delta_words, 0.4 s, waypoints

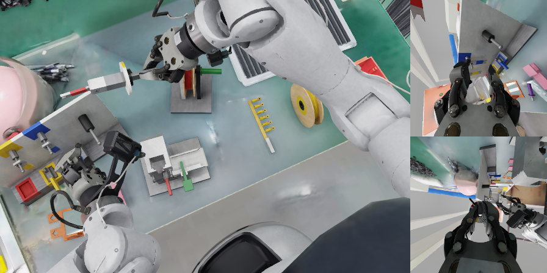R -110 621 289, -70 70 -15, 32 13 -94, 7. L -254 680 132, -53 47 71, 51 84 -19, 35. Camera 891, 0 97 25, 100 0 0

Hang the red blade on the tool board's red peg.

R right 1 away 2 tipaway 0 close 7 L right 15 up 62 away 55 tipaway 13 cw 15 tipleft 28 open 1
